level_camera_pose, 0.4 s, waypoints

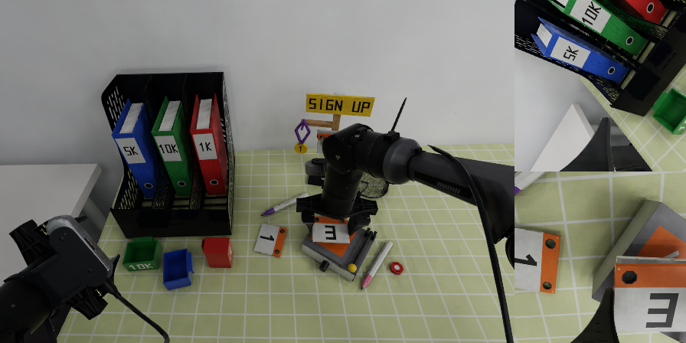R 125 519 311, 0 100 -2, 100 -1 -8, 72. L -261 381 211, 2 54 84, 52 71 -47, 69. Camera 591, -3 74 67, 100 5 0
R531630328500600498600499492072 L435595303502554584552571453069

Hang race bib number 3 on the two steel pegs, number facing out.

R531628328500600499600500492066
